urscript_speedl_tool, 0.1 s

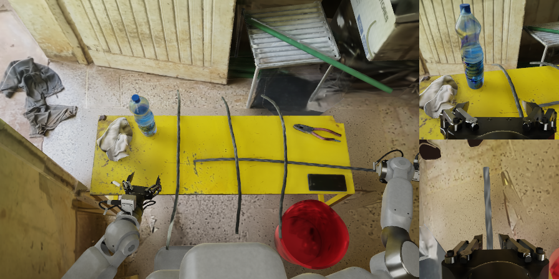R 747 1370 422, 29 91 29, -13 33 -93, 26. L -206 1187 351, 10 57 81, 99 0 -12, 88. Camera 1407, 2 92 38, 100 -2 0

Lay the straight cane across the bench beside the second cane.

speedl(in_tool([-0.164, 0.004, -0.042, -0.11, 0.02, -0.11]), a=5) # right
rq_move(178) # right
speedl(in_tool([0.000, 0.000, 0.000, 0.00, 0.00, 0.00]), a=5) # left
rq_move(0) # left
